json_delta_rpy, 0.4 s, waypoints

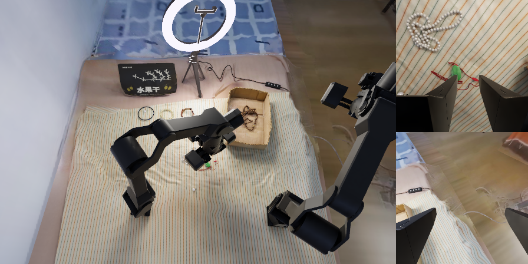R 271 -387 301, 63 -36 -69, -47 -88 3, 86. L 191 8 47, 1 -1 -100, 70 -71 1, 27. Camera -138 40 831, 47 2 -88, 7 -100 2

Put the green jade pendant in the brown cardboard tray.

{"right": {"position": {"x": -0.2, "y": 0.0, "z": -0.1}}, "left": {"position": {"x": -25.5, "y": -0.8, "z": -4.7}, "rotation": {"roll": 0.2, "pitch": 0.2, "yaw": 5.7}}}
